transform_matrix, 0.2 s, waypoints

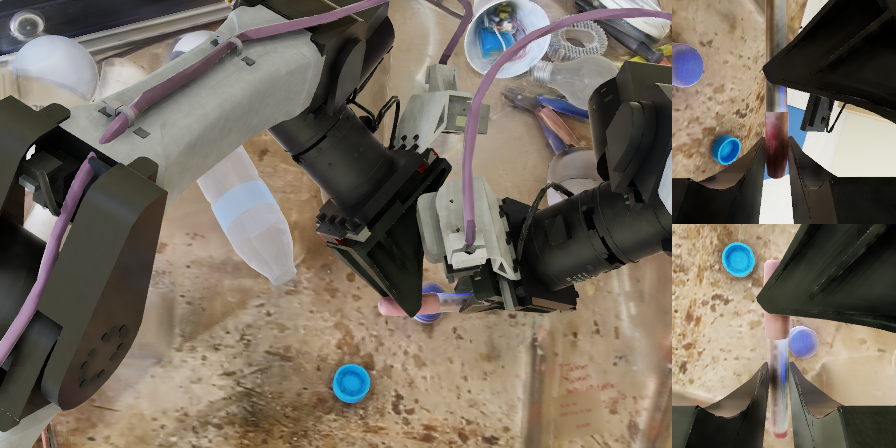R 271 -178 93, 2 65 -76, 99 12 13, 14. L 273 -129 97, -47 -68 -56, -55 -27 79, 16. Camera -12 8 703, 49 -12 -86, -6 -99 10
right matrix: -0.170 0.985 0.021 0.271 0.750 0.116 0.651 -0.178 0.639 0.126 -0.759 0.093; gripper: 0.014
left matrix: 0.691 -0.548 -0.472 0.273 -0.679 -0.266 -0.684 -0.129 0.249 0.793 -0.556 0.097; gripper: 0.016

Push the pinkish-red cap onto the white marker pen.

right matrix: -0.172 0.985 0.027 0.272 0.764 0.116 0.634 -0.183 0.621 0.129 -0.773 0.093; gripper: 0.000
left matrix: 0.664 -0.593 -0.456 0.273 -0.688 -0.246 -0.683 -0.123 0.293 0.767 -0.571 0.101; gripper: 0.000
